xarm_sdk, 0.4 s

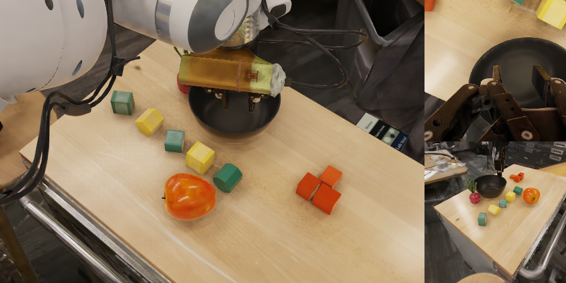R 647 -2 114, 5 -10 -99, -43 89 -11, 40. Camera 193 -304 793, 44 35 -83, 62 -78 0
arm.set_servo_cartesian([647.4, -1.5, 113.6, -173.7, 0.0, -154.1])
arm.set_gripper_position(388)

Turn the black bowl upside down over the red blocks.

arm.set_servo_cartesian([636.0, 54.9, 110.7, -169.6, 0.3, -146.4])
arm.set_gripper_position(386)
